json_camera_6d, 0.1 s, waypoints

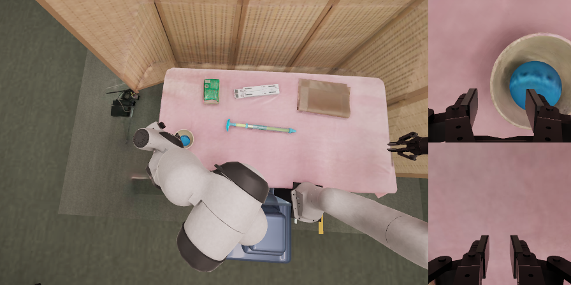R 877 22 834, -24 8 97, -23 96 -14, 20. L -222 2 930, 12 5 99, 84 -53 -7, 43. Camera 1023, 0 -14 -99
{"right": {"position": [0.877, 0.022, 0.834], "rotation": [0.943, 0.253, 0.218, -0.227, 0.964, -0.138], "gripper": 0.020}, "left": {"position": [-0.222, 0.002, 0.930], "rotation": [-0.523, -0.846, 0.106, 0.844, -0.531, -0.072], "gripper": 0.043}}

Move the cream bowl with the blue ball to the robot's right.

{"right": {"position": [0.876, 0.022, 0.834], "rotation": [0.943, 0.256, 0.213, -0.232, 0.964, -0.132], "gripper": 0.020}, "left": {"position": [-0.229, 0.006, 0.930], "rotation": [-0.524, -0.844, 0.116, 0.834, -0.536, -0.132], "gripper": 0.032}}
